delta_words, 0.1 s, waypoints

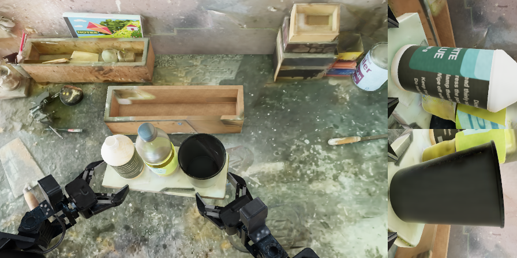R 16 754 173, -56 25 79, 83 10 55, 87. L -219 753 201, 72 25 64, 68 -11 -72, 86. Camera 891, -4 92 39, 100 4 0

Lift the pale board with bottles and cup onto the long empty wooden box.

R left 10 up 20 away 30 tipaway 1 cw 1 tipleft 1 close 11 L right 20 up 20 away 30 tipaway 2 cw 4 tipright 2 close 11
